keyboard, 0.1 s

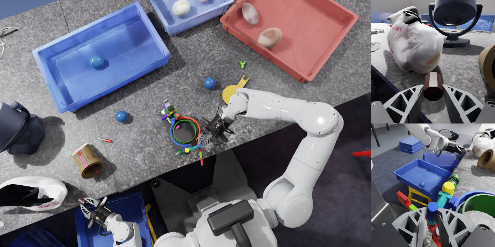R 76 1062 175, -60 53 -60, -73 -4 68, 13. L -473 1195 -85, -85 26 45, 47 0 88, 23. Camera 1257, 0 97 24, 100 0 0

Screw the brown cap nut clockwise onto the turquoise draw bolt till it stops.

R> x13 L> d1 s1 x23
